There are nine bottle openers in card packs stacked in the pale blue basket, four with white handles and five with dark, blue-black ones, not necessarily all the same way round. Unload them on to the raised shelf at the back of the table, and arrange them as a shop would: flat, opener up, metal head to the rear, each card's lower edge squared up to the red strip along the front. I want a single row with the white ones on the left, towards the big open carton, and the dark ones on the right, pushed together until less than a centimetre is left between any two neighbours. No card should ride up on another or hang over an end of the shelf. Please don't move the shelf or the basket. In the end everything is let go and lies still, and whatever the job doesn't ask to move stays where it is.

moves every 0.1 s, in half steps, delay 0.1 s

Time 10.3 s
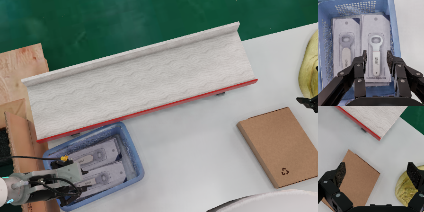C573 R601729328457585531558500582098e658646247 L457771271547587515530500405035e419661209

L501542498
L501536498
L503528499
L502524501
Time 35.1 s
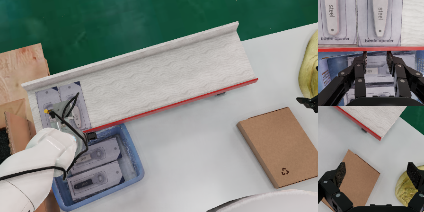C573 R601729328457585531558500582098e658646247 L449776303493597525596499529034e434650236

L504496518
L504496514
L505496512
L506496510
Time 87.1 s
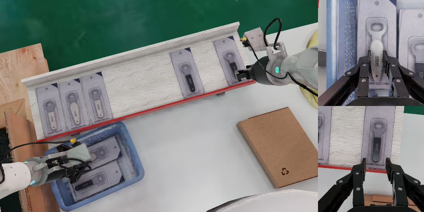C573 R569760350484592535593502536033e624653280 L452793289536590525541509409020e428676219

hold
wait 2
R481504501503502499500 L498480499
R462508499 L500458500
R437516494504500500500 L498434503
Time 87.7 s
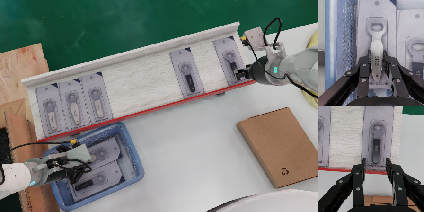C573 R568760350485592537594502534033e623654281 L452791289536590525541508409020e427675218

R430516497 L495422504
R436516496504500500500 L492430502
R436512499504502500500 L493432508500498500490
R436518496505500498500 L500428509500496500490
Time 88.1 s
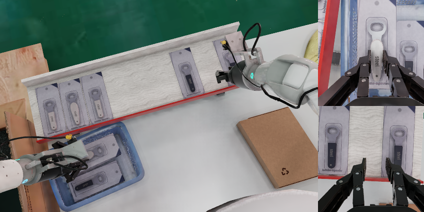C573 R555763350485591540595502532033e615656284 L452778289536590525542508410020e423667215

R429516496507502499500 L504420514502494501490
R452514496 L500444509
R447512496503498499500 L504466521502486501490
R441516499504504500500 L517476530499472497490
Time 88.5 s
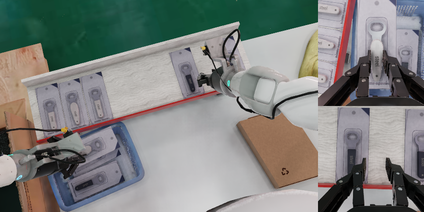C573 R544765350486589543595501530033e605659286 L453766291535590527547508412020e421661213

R441514494 L518478533501478498490
R453512494503498499500 L516488537503476499490
R461510501505502498500 L522496542501466498490
R472508496 L530496549501464498490
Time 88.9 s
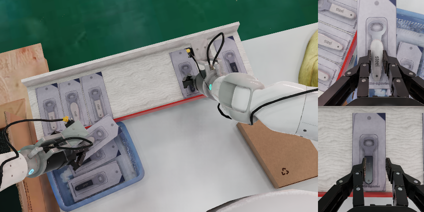C573 R534768350486588546596500528033e596662287 L456764297530590533565506424020e420659212

R487504495 L528496552500466500490
L533494555499466497490
L536496555497466496490
L537496553495468497490
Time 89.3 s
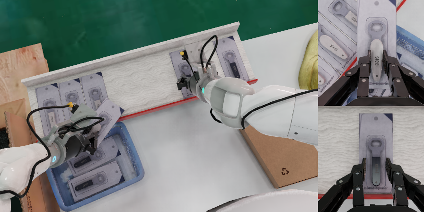C573 R531768349487587547596500528033e593663287 L461764307522590538585502447020e423659218

L539496552495468497490
L537494553496466500490
L534498549496466503490
L536496550500466504490
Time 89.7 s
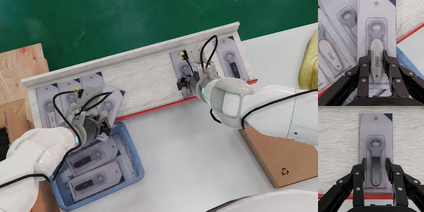C573 R531768349487587547596499528033e593663287 L467765316513591539596498473020e430658229

L535496547503466504490
L536496546507468504490
L536496546507468504490e561498555
L536500546505468503490e572500556
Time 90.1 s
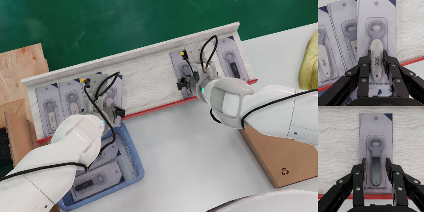C573 R531768349487587547596499528033e593663287 L472764326500590543600499502020e440658241

L536498546503470502490
L528496532503484502490
L525512516500490500490
L513524510500488500490
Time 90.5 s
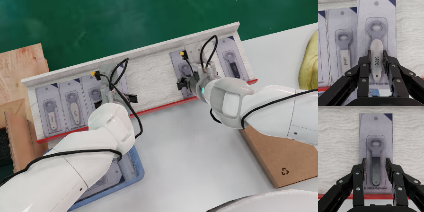C573 R531768349487587547596499528033e593663287 L476765333491589544598499521020e452658249

L514524508500488500490
L517520507498492499490
L509510505
L509510500
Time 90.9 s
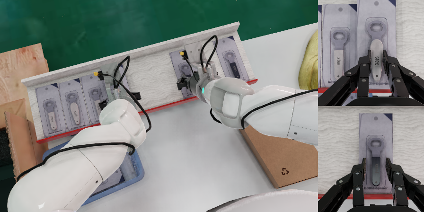C573 R531768349487587547596499528033e593663287 L478769335488590543596499528020e458661252

L507512499
L504516500
L503514499
L504514497
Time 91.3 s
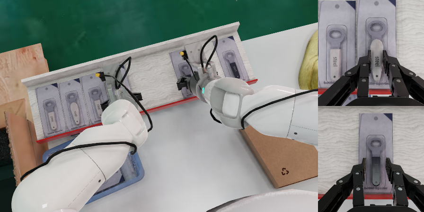C573 R531768349487587547596499528033e593663287 L478771335488590543596499529020e459663252

L503508499
hold
hold
hold
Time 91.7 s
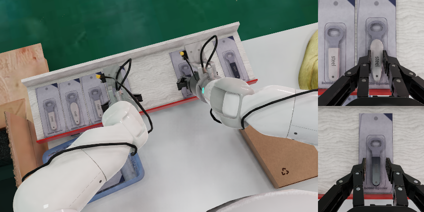C573 R531768349487587547596499528033e593663287 L479773334488590543596499528020e459664252

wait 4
R502510501 L498500499502500501506
R502518501
R500520500 L497504496
R497516501 L495502497
R496508500 L497502498
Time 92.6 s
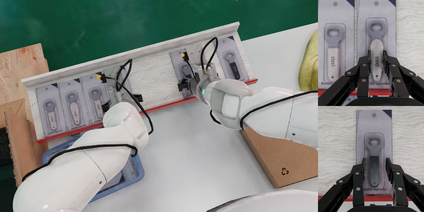C573 R532772350487588547596499528033e593665287 L479773334488589543596499528020e459664252

R496508500 L498502499500500500509
R497510501
R498514499
R497508501499500502466 L500500500500500500514
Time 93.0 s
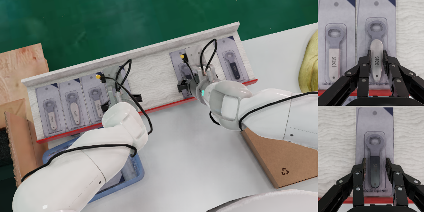C573 R532774349487588547596499528033e592666286 L478773334488589543596499528020e459664251

R497502501499500502466
R498502499499500502477 L500502500500500500511
R499502497498500499481
R499502497498500499481
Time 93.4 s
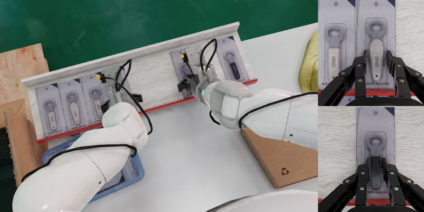C573 R532774350487587547596499528020e592667286 L478773334488589543596499528033e459664251

R499502497499500502481 Le501510498
R500502496 Le501510498
hold
hold
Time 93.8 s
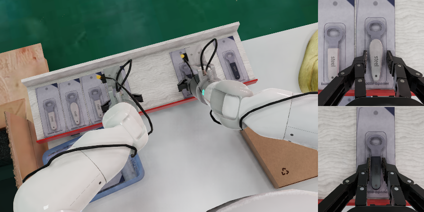C573 R532774350486587547596500528020e593666286 L478773334488589543596499528034e458665251

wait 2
R500486500 L496480495498502499500
R500472504 L492462489498504499500
R519464515 L472454480498506499500
R535462524503500499490 L452458471497510498500
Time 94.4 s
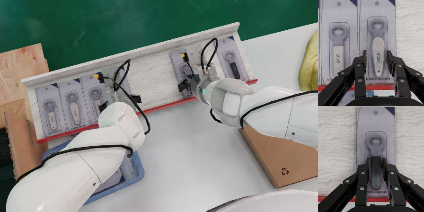C573 R532772349486588545596500528020e594665287 L478769332490590542597499525034e455662250

R537472523 L448470475497506498500
R537482521 L445474476497504498500
R544492520503500499490 L447478468497508498500
R552494525 L436478466497506498500
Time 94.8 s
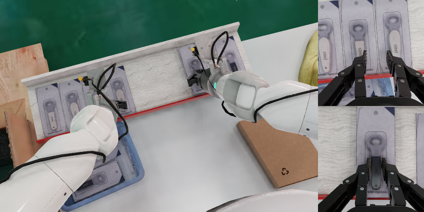C573 R540769352487588546596499528020e599662287 L468764326493592540598499519034e445658244

R530494517 L456484480
R519502511 L467484486499502497500
R514508508 L475486484497508496500
R520510509 L466486483
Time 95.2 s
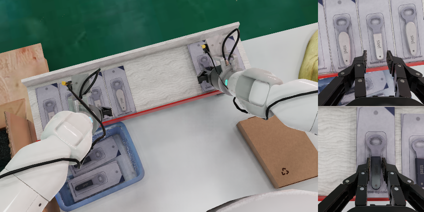C573 R546770354488588546596499528020e604662286 L460762321496593538599499514034e437655238

R517508510 L471486486499502497500
R510504510503498499490 L482488492
R507502508 L484490496501502498500
R502502508 L487490495
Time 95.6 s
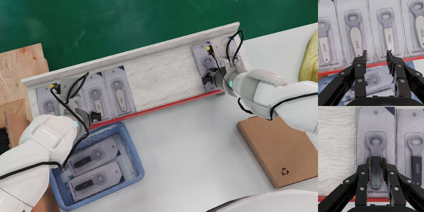C573 R549772354488588546596498528020e606664285 L454760318497593536599498512034e433654234

R501502507 L489492496498502499500
R501502507 L490492497
R499502506 L490490497
R499502506 L491492495501502498500
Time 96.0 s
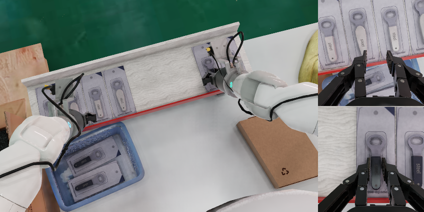C573 R549774354488588546596498528020e607664285 L452759316498593536599498511034e432653232

R499498506 L495494497
R500496504 L499496502
R500496504 L505496503
R500496504 L505496503
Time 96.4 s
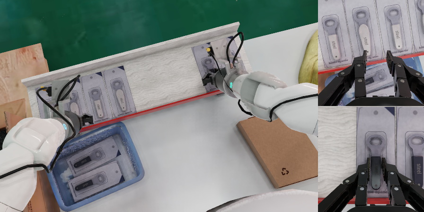C573 R549774355488588547596498528020e607665285 L450759315499593536599497510034e430653231

R500496504 L505496503
R500496504 L504496505
R500498504 L503498504
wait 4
R500500500502500501506
R499502497
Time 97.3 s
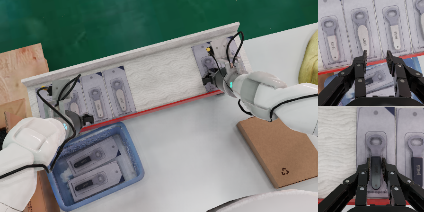C573 R549774355488587547596498528020e607665285 L451759316499593536599497510034e430653231

R498504495500500500509
hold
R499502497500500500514
hold
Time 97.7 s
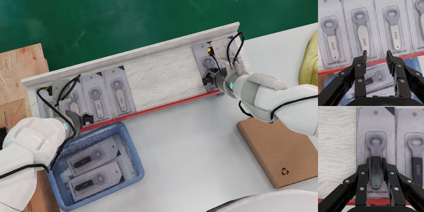C573 R549774355487587548596498528021e607665285 L451759316499593536599497510034e430653231

R499502497500500500511
hold
hold
hold
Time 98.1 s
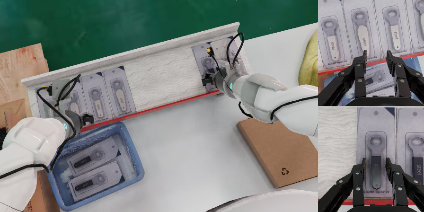C573 R549774355487587548596498528033e607665285 L451759316499593536599497510034e430653231

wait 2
R501480494497498501500 L501500489500508500500
R502460488496496500500 L502502480500514500500
R507442479489492499500 L498506467498520499500
R509440464483486497500 L498508460498524499500
R509454473486490501500 L496510466497516496500
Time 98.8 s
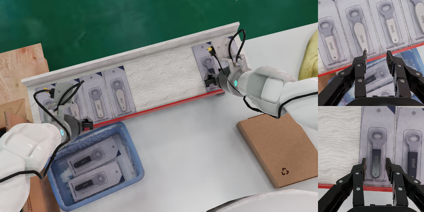C573 R550767350486590541594498535034e609659285 L451758312503593536600498497034e428653227

R508468477490494501500 L498510460497520496500
R510474474489494499500 L498510451497530496500
R502480485493496501500 L498514439500534496500
R498490499 L496514438500534496500
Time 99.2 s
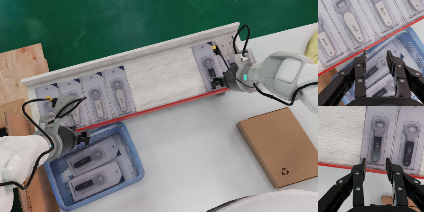C573 R552760345485593533591501540034e612653285 L452759304512593534597496475034e423654220

L495514435499534497500
L496512438502532497500
L497514436503532499500
L496516434503532499500
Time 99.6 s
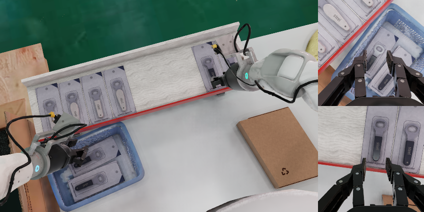C573 R552760345484593533591501540034e612652285 L452761293523592531586496450034e419656210

L501514434503536499500
L497514432502534501500
L496516434500534500500
L500518436500534500500
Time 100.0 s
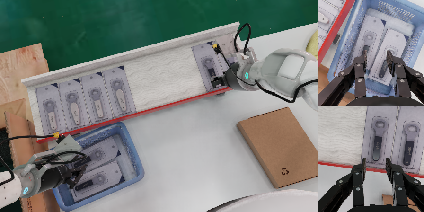C573 R552760345484593533592501540034e612652285 L453763281530591527569499427034e417657202

L500540447500532500500
L502562455498530499500
L503554467497520498500
L509546480497512498500
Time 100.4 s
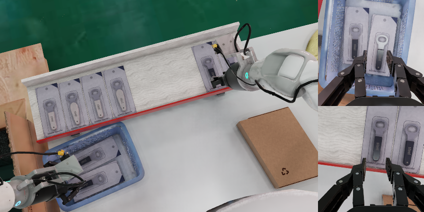C573 R552760345484593533592501540034e612652285 L452771273535591521550501414034e417661201

L507546492498510499500
L507546492498508499500
L508538493498506499500
L506528494498506499500
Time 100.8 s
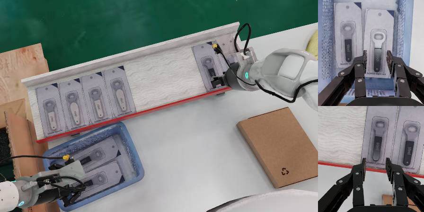C573 R552760345484593533592501540034e612652285 L452779271536591518544500410034e419665204

L503524495
L506520494498504499500
L504520493
L505518496
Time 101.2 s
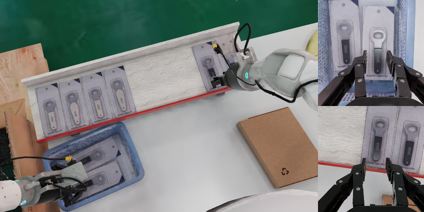C573 R552760345484593533592501540034e612652285 L453783271537591517541500409034e420667206

L504518493500502500500
L503518495500504500500
L501512494
L503506495
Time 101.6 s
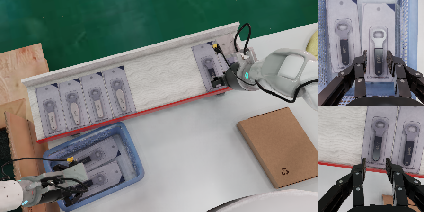C573 R552760345484593533592501540034e612652285 L452786272537591517540501408034e421669207

L504504493
L504504493
L504504493
L501502494
L500502496
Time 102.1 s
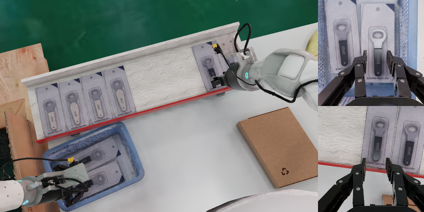C573 R552760345484593533592501540034e612652285 L453786271537591516539500408034e421669207

hold
hold
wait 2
L501512498
L503522499
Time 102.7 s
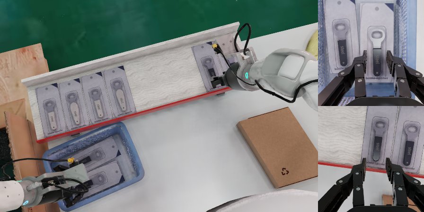C573 R552760345484593533592501540034e612652285 L453787271537591516539500408034e421670207

L503518499
L503514502
L503514504
L503514502
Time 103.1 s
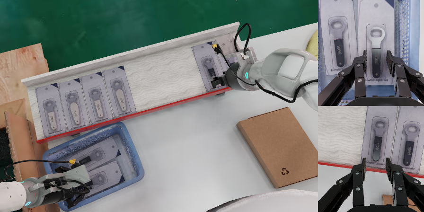C573 R552760345484593533592501540034e612652285 L453790270537591516539500408034e422672208

L503514502
L502514501
L502514501
L502510501
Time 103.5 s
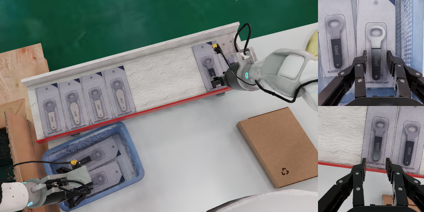C573 R552760345484593533592501540034e612652285 L453793270537591516539500408034e422673209

L503504504500498500466
L502502501500500500466
L499502497500500500477
L499502497500500500481
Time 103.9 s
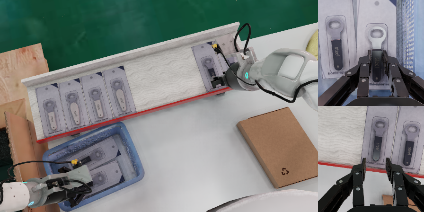C573 R552760345484593533592501540034e613652285 L454794271538591516540500408020e423674209

L499502497500500500481
L499502497500500500481
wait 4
R519500506 L499482497
R540500511502502501500 L499460497
R559500517502506501500 L495436504
R564502518502506501500 L492424507
